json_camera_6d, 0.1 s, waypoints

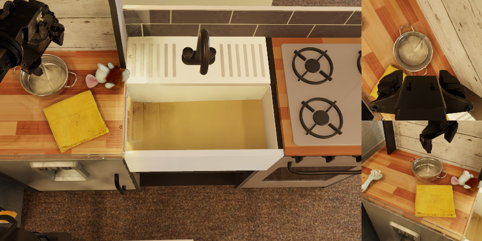R -242 -120 652, -20 13 97, 47 -86 21, 56. Camera 711, 4 -34 -94
{"arm": {"position": [-0.242, -0.120, 0.652], "rotation": [-0.857, -0.502, -0.115, 0.473, -0.855, 0.211], "gripper": 0.056}}

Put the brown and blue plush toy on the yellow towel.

{"arm": {"position": [-0.209, -0.122, 0.671], "rotation": [-0.985, -0.016, -0.173, -0.021, -0.978, 0.209], "gripper": 0.056}}
